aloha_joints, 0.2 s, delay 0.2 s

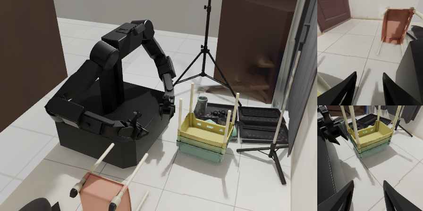R joints 20 61 -1 -101 -42 50 8, 395 -298 379, 41 77 -49, 88 -47 -1, 48. L joints 12 -31 -61 93 21 -17 5, 390 -20 270, 30 -92 -24, -95 -31 0, 44. Torso joints 312. Base. Camera 1021 -1398 1403, -36 74 -56, 90 44 0
[0.203, -0.546, -1.057, 1.620, 0.366, -0.303, 0.079, 0.44, 0.354, 1.070, -0.012, -1.766, -0.728, 0.872, 0.137, 0.48, 0.312, 0.000, 0.000, 0.000]

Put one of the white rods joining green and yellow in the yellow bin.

[0.203, -0.546, -1.057, 1.620, 0.366, -0.303, 0.079, 0.44, 0.354, 1.070, -0.012, -1.766, -0.727, 0.872, 0.137, 0.49, 0.312, 0.010, 0.017, 0.006]
